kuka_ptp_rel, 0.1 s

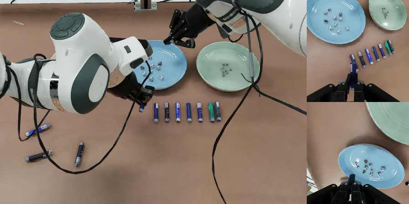R joints 32 59 -11 -63 58 132 59, 721 -64 95, 9 61 -79, -91 -27 -31, 2. L joints -50 31 4 -110 -32 159 2, 495 15 104, 17 -37 -91, -36 -88 29, 12. Camera -8 -2 854, 55 -1 -83, -1 -100 1

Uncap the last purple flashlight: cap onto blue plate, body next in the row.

R: PTP_REL {A1 -0.18, A2 1.18, A3 0.25, A4 0.88, A5 0.06, A6 0.26, A7 -0.02}
R: GRIP(0.0)
L: PTP_REL {A1 -1.28, A2 1.50, A3 1.71, A4 2.55, A5 1.61, A6 -3.10, A7 -4.03}
L: GRIP(0.0)
